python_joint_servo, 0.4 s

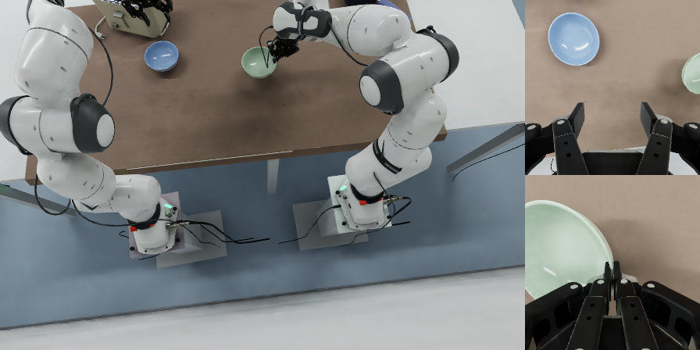R joints 8 7 13 -124 27 133 -1, 508 -134 78, -3 35 -94, 7 -93 -35, 5. L joints -8 -3 -10 -97 -8 95 -12, 524 244 310, -3 -12 -99, -2 -99 12, 66. Camera -277 -12 1137, 29 -2 -96, -11 -99 -1
right.servo_j([0.135, 0.117, 0.224, -2.163, 0.473, 2.325, -0.017])
right.gripper.move(0.005)
left.servo_j([-0.141, -0.048, -0.170, -1.701, -0.140, 1.662, -0.213])
left.gripper.move(0.066)

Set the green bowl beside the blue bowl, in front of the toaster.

right.servo_j([0.148, 0.037, 0.242, -2.064, 0.418, 2.183, 0.105])
right.gripper.move(0.000)
left.servo_j([-0.179, -0.127, -0.204, -1.879, -0.306, 1.845, -0.291])
